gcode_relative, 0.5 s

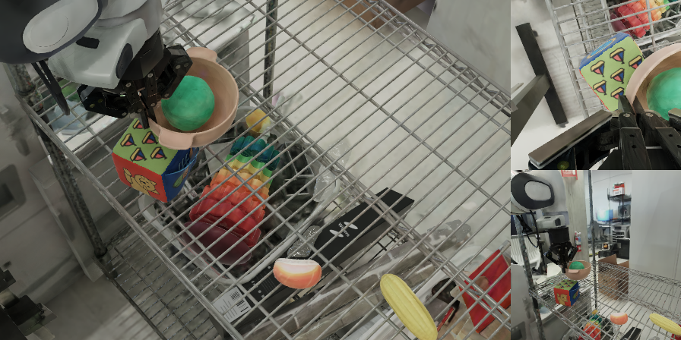R 592 166 150, 3 0 -100, 97 -22 2, 5. Camera 374 -280 842, 33 38 -86, 75 -66 0

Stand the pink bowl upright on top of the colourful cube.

G91 G1 X-31.9 Y20.5 Z-7.7 A0.0 B-0.4 C-0.3 S0.0
